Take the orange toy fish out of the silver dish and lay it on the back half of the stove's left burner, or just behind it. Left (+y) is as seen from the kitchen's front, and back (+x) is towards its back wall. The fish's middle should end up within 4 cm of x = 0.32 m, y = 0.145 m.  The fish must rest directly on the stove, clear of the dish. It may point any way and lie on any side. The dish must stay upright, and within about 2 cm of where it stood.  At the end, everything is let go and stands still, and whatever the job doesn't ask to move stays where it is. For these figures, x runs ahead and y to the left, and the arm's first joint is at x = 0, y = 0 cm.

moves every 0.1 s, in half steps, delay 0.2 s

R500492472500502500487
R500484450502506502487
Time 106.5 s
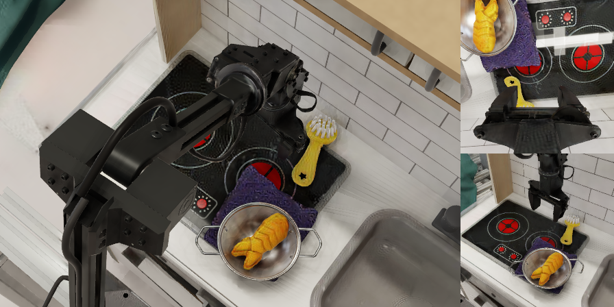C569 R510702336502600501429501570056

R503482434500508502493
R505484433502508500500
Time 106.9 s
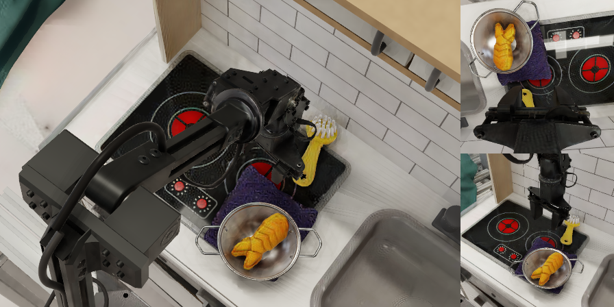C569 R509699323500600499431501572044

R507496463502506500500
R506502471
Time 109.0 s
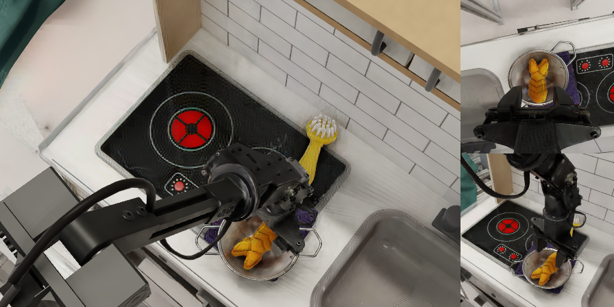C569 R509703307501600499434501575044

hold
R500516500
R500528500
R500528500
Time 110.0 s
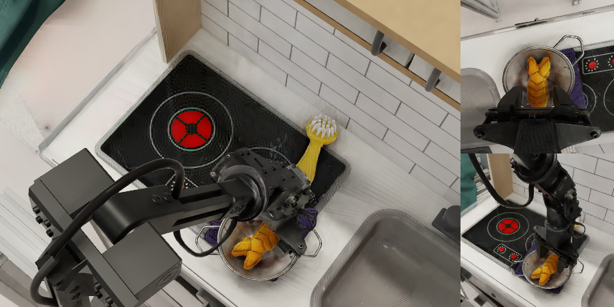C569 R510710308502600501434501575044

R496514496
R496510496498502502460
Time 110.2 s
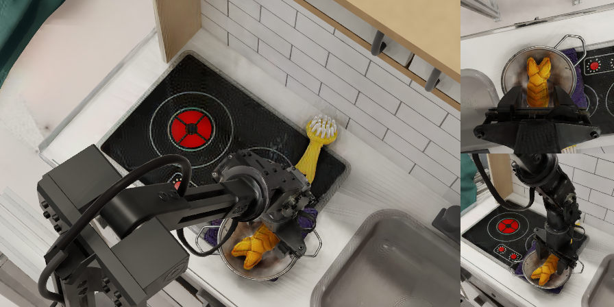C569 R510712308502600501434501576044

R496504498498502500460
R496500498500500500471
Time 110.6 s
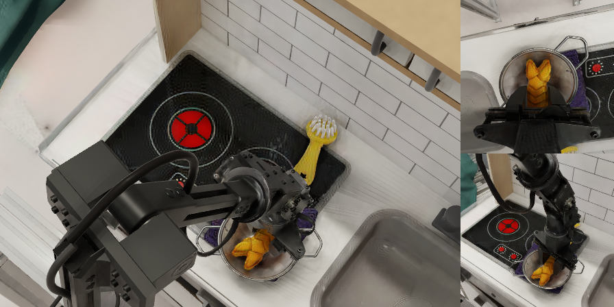C569 R510713308502600501434501576028

R498500498500500500474
hold
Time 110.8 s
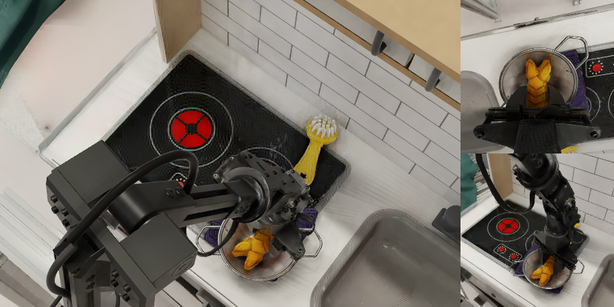C569 R510713308501600500434501576027

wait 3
R507494508502500496490
R513486513505500492490
R509466511506500494490
R507448510
R501438514
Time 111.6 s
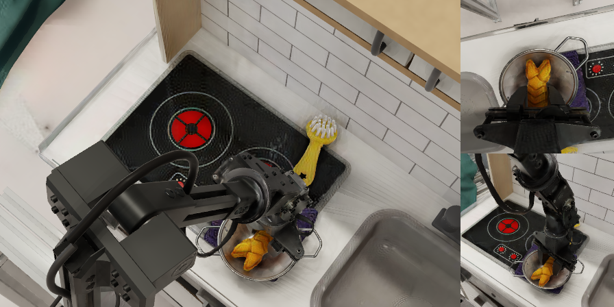C569 R510712308502600501435501576027

R497440520
R501462518
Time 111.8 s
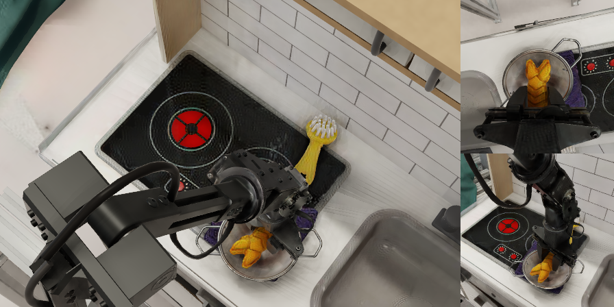C569 R509707307501600500436500577027

R503484512
R502494506
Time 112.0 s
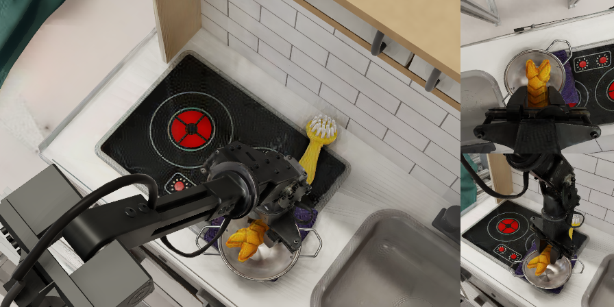C569 R509702309502600501436500577027

R502494506
R502494506
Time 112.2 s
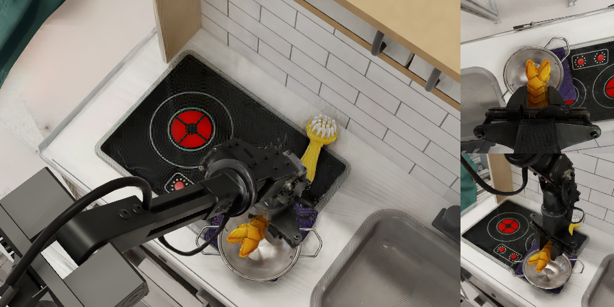C569 R508702309501600501436500577027

R502496506
R502496506
R502496502
hold
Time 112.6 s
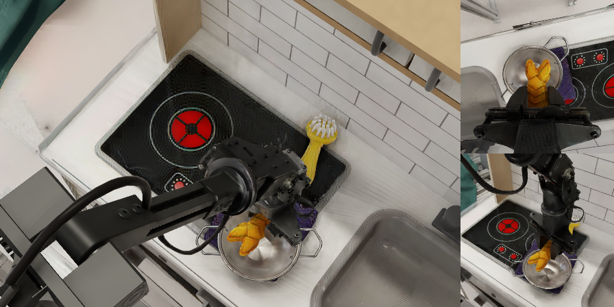C569 R509702310502600502436500577027

hold
hold
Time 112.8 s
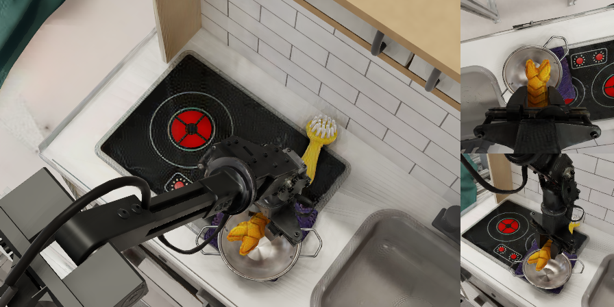C569 R509702310502600502436500577027

hold
R486496527
R474490554498500502490
R479494544
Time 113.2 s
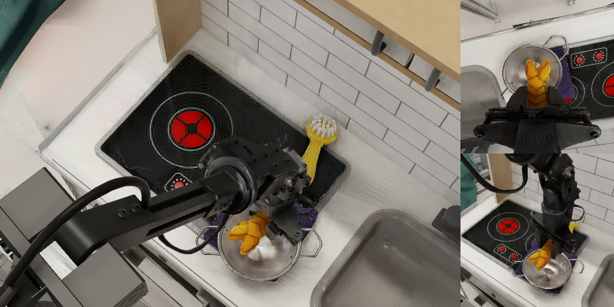C569 R507701313502600502437500578027

R479498544
R474500554
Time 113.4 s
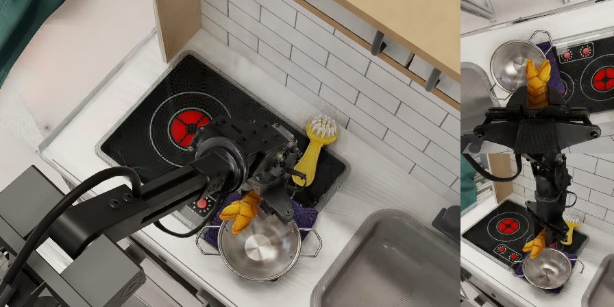C569 R506699318503600503436500576027

R470504556
R470508554496496502490
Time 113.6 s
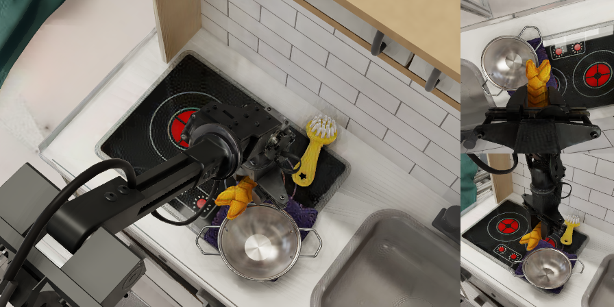C569 R504698323503600503437499578027

R468510560
R472512556
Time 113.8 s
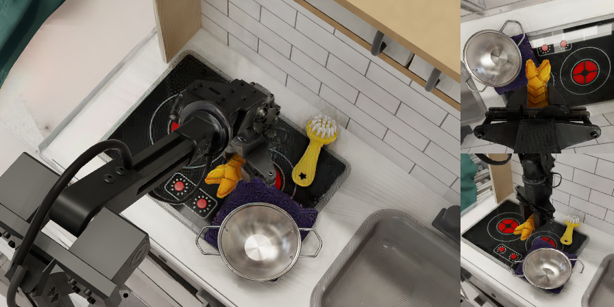C569 R501699328502600502437500578027

R472516554
R470520556496498502490
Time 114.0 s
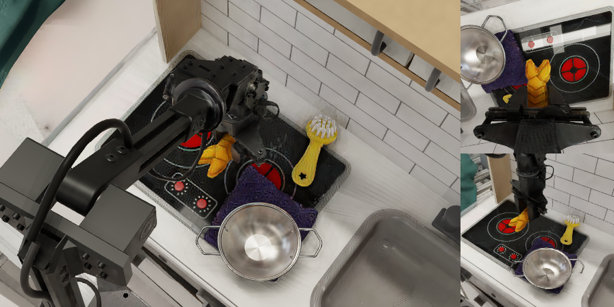C569 R498699335502600502436499577027

R472522552
R474532550
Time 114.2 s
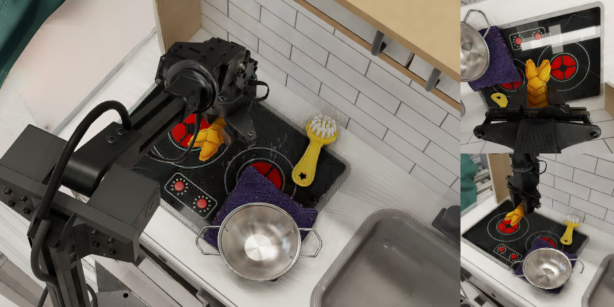C569 R496700340502600502437500577027

R475538548
R477538542
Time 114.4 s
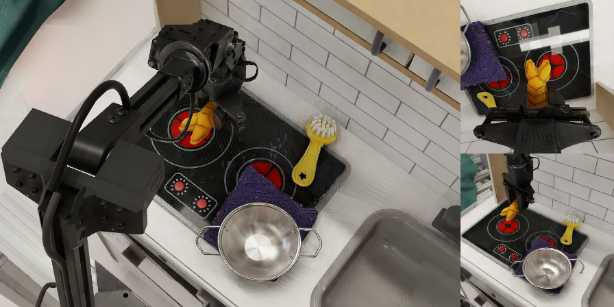C569 R493703346501600501436500577027

R486524525
R491526513498498502490
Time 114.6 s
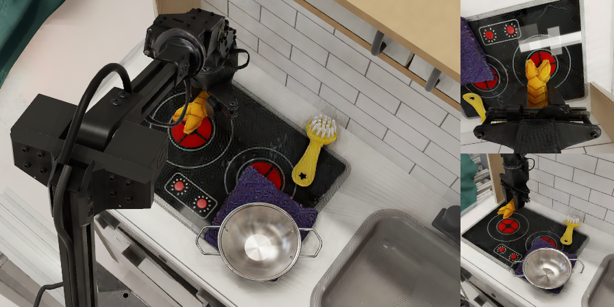C569 R491706350501600500436501577027

R495532510
R495534510
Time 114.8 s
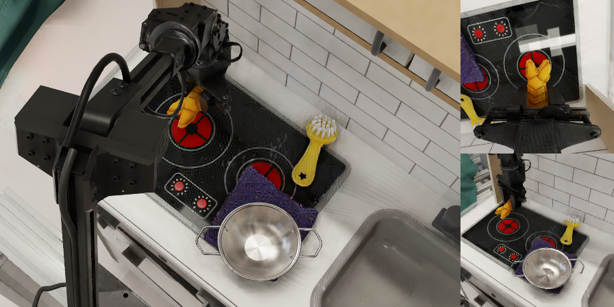C569 R490708351501600500435501576027

R495528508
R495522508
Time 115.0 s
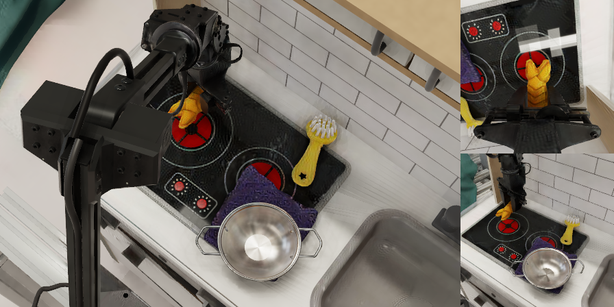C569 R490711352501600499435501576027

R496520506
R498518504
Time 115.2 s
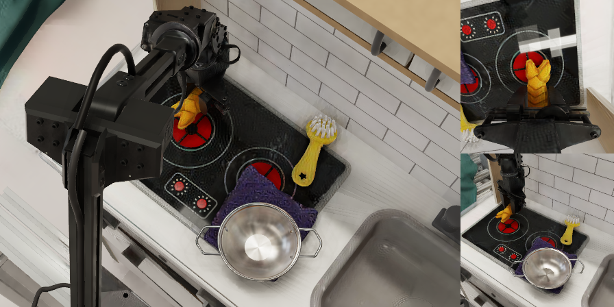C569 R489713353501600499435501576027

R498520502
R498520502
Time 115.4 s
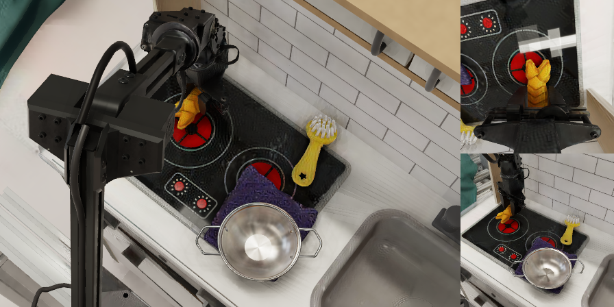C569 R489714353501600499435501576027

R500516500
R498510500
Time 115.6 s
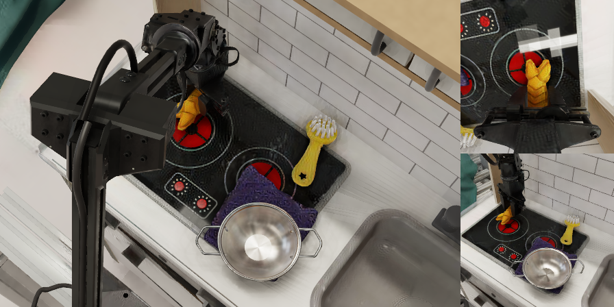C569 R489715354501600499435501576027

R498506500
R500504500
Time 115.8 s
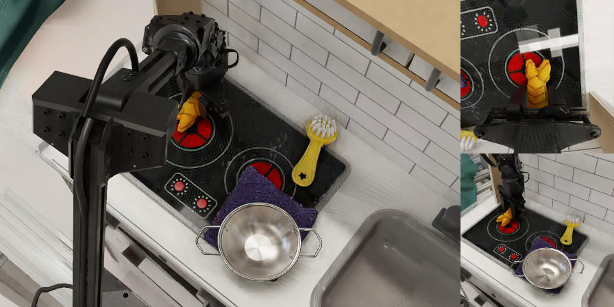C569 R489716354501600499435501576027

R500504500
R500504500
R500504500
hold
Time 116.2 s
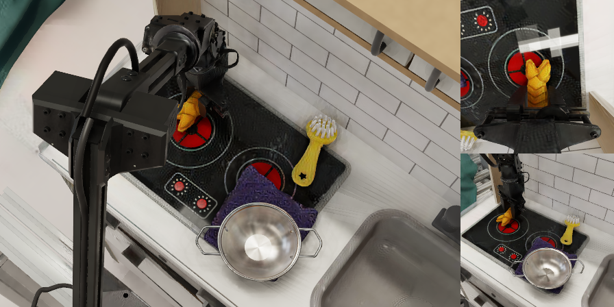C569 R489716354501600499435501576027

hold
R500502500498500500520
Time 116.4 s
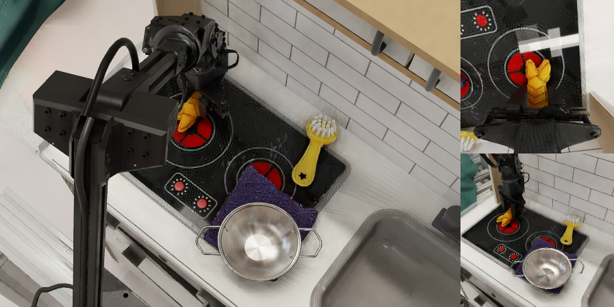C569 R489716354501600499435501576027

R500502500498500500520
R500500500500500500515
hold
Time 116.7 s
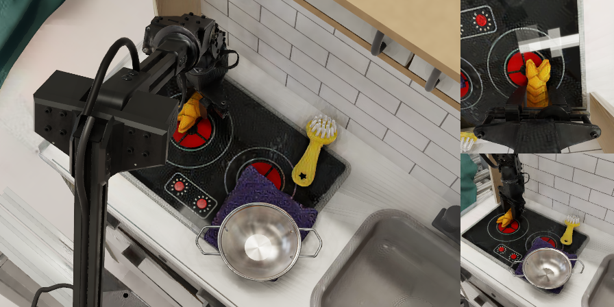C569 R489717354501600499435501576044

hold
hold
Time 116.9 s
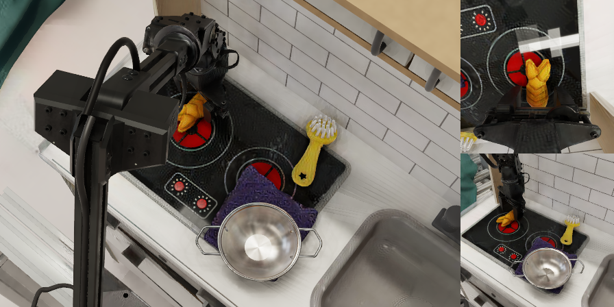C569 R489717354501600499435501576045

hold
R500472498500500500511
R500444498500500500511
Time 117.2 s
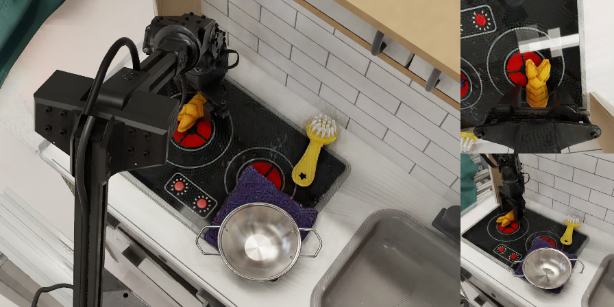C569 R489717354501600499435501576045

R495418488500500502506
R495392482
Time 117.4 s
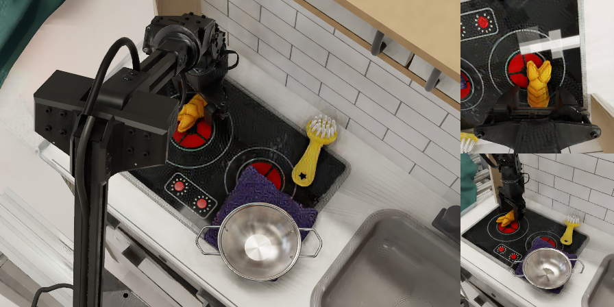C569 R489714353500600496435503576055

R499432488
R504478496
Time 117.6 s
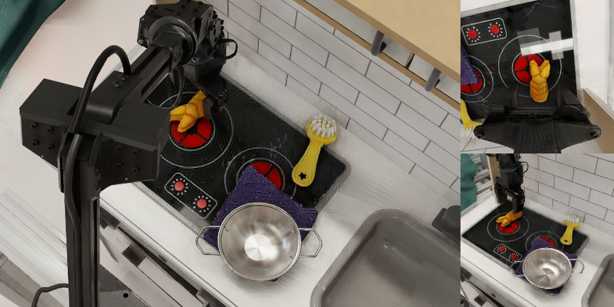C569 R488703352500600498435502576055

R502498496
R502502496
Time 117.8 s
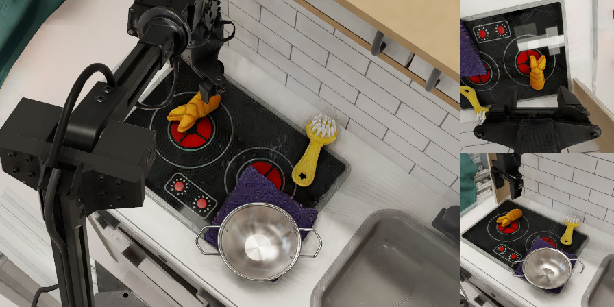C569 R488698353501600502434499576055

R502502496
R502502496
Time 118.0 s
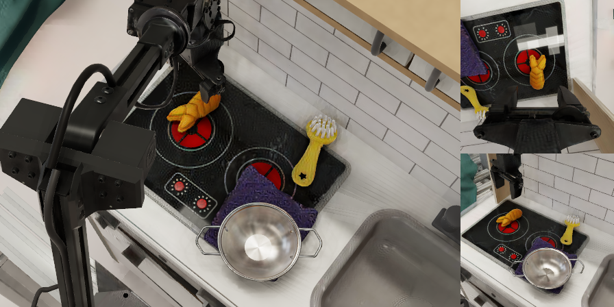C569 R488698353501600502434499576055

R502502496
hold
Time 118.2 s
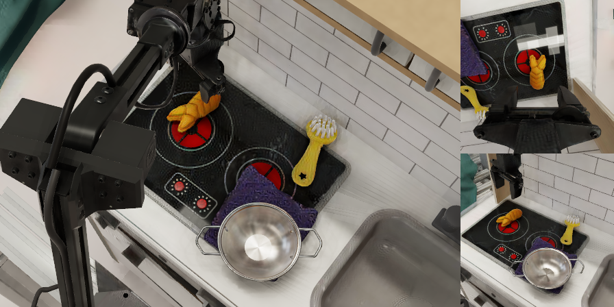C569 R488698353501600502434499576055

hold
hold
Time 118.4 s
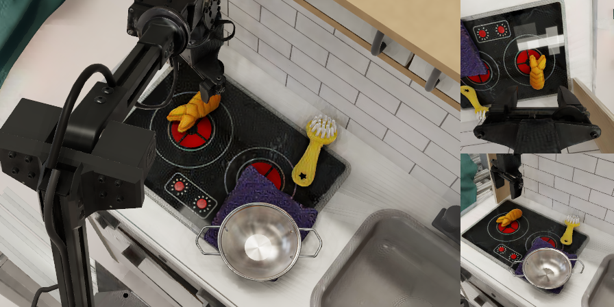C569 R488698353501600502434500576055

hold
hold
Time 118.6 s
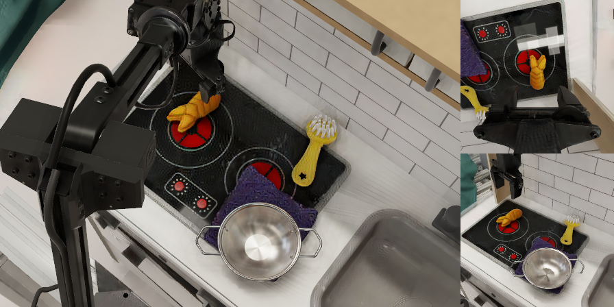C569 R488698353501600502434500576055

hold
hold
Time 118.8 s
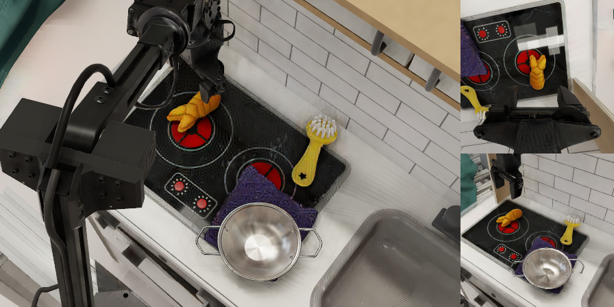C569 R488698353501600502434500576055

hold
hold
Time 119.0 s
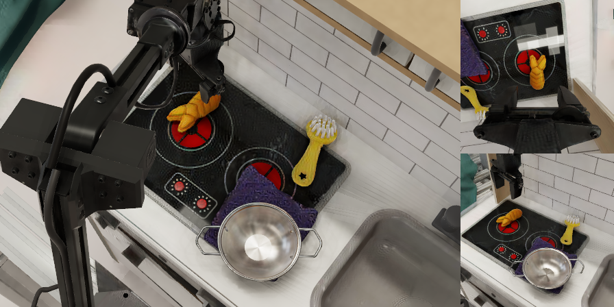C569 R488698353501600501434500576055

done
